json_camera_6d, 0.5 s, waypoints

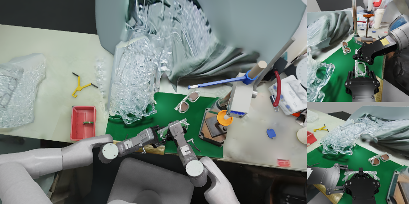R 78 97 974, -28 -59 76, 91 -41 1, 0. L 43 138 989, 84 -22 49, 39 88 -26, 44. Camera 1003, 0 -29 -96
{"right": {"position": [0.078, 0.097, 0.974], "rotation": [-0.304, -0.694, -0.653, 0.912, -0.411, 0.012], "gripper": 0.000}, "left": {"position": [0.043, 0.138, 0.989], "rotation": [0.377, -0.410, -0.831, 0.388, 0.884, -0.260], "gripper": 0.044}}

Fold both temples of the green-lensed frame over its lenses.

{"right": {"position": [0.084, 0.104, 0.950], "rotation": [-0.294, -0.709, -0.641, 0.916, -0.400, 0.021], "gripper": 0.000}, "left": {"position": [0.042, 0.140, 0.991], "rotation": [0.382, -0.416, -0.825, 0.386, 0.883, -0.266], "gripper": 0.000}}
